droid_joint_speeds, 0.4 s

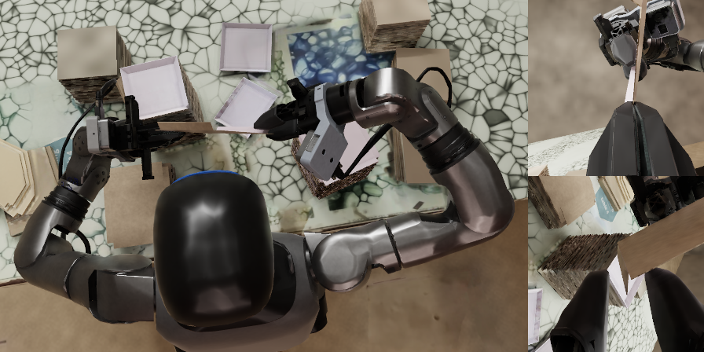R joints 80 -108 -114 -18 50 -39 64, 180 -73 308, 6 83 -56, 34 51 79, 20. L joints -35 58 -33 -9 -80 -26 -68, 207 48 276, -19 -86 48, -97 10 -22, 0. Camera -48 -30 948, 25 -4 -97, -17 -99 0

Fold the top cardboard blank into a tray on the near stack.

[-0.01, 0.05, -0.02, 0.03, 0.10, -0.03, 0.10, 0.74, 0.00, 0.00, 0.01, 0.01, 0.00, 0.00, 0.00, 1.00]
